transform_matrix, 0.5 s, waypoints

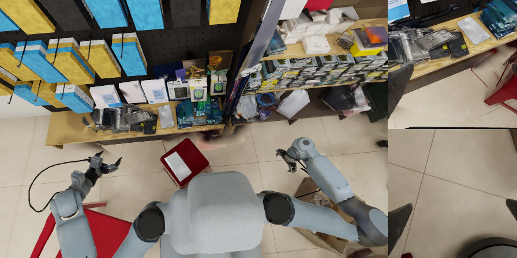R 199 -480 317, -9 -8 -99, -93 -36 11, 101. L 305 458 522, 75 -30 -59, -39 -92 -3, 101. Camera 52 55 1445, 35 -2 -94, -10 -100 -1
right matrix: 0.366 -0.927 -0.087 0.199 -0.930 -0.359 -0.079 -0.480 0.042 0.110 -0.993 0.317; gripper: 0.101
left matrix: 0.534 -0.387 0.752 0.305 -0.249 -0.922 -0.297 0.458 0.808 -0.029 -0.588 0.522; gripper: 0.101

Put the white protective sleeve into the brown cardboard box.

right matrix: 0.814 -0.581 -0.009 0.282 -0.580 -0.811 -0.074 -0.305 0.035 0.065 -0.997 0.323
